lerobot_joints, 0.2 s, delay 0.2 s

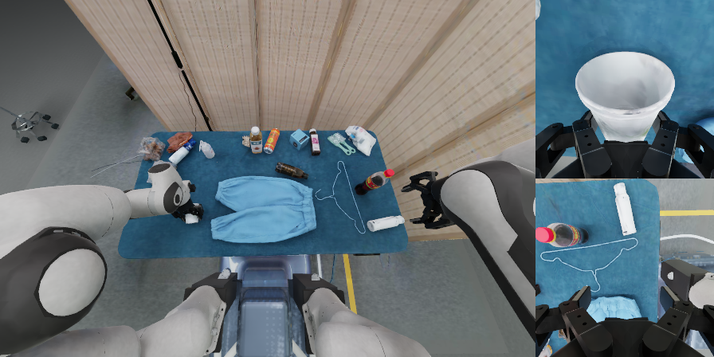R joints -8 -29 -17 -137 -8 108 26, 355 -432 365, -1 2 -100, -100 2 1, 85. L joints 24 18 -8 -142 9 137 -44, 351 359 28, -39 -5 -92, 13 -99 -1, 63. Camera 231 -3 853, 38 0 -93, 2 -100 1
{"right_j1.pos": -8.4, "right_j2.pos": -29.2, "right_j3.pos": -16.6, "right_j4.pos": -137.0, "right_j5.pos": -7.6, "right_j6.pos": 107.9, "right_j7.pos": 25.8, "right_grip.pos": 100, "left_j1.pos": 23.7, "left_j2.pos": 17.6, "left_j3.pos": -7.7, "left_j4.pos": -142.2, "left_j5.pos": 8.6, "left_j6.pos": 136.6, "left_j7.pos": -43.8, "left_grip.pos": 74}

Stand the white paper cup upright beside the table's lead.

{"right_j1.pos": -8.4, "right_j2.pos": -29.2, "right_j3.pos": -16.6, "right_j4.pos": -137.0, "right_j5.pos": -7.6, "right_j6.pos": 108.0, "right_j7.pos": 25.8, "right_grip.pos": 100, "left_j1.pos": 24.4, "left_j2.pos": 16.0, "left_j3.pos": -8.4, "left_j4.pos": -142.8, "left_j5.pos": 7.5, "left_j6.pos": 146.0, "left_j7.pos": -42.4, "left_grip.pos": 75}
